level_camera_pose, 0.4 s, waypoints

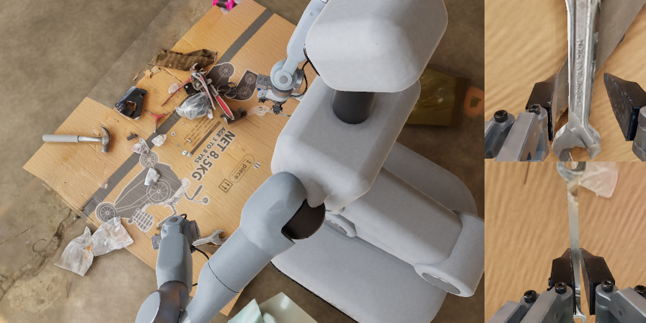R 141 1380 613, 1 100 0, 26 0 97, 8. L -184 1395 105, 0 100 -1, -24 1 97, 37. Camera 1450, 0 96 28, 100 0 0
R535845403501600500526500597008 L454849276500600499476501597037

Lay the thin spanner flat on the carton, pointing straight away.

R527846381500600499549501587000 L454849276500600499476501597036
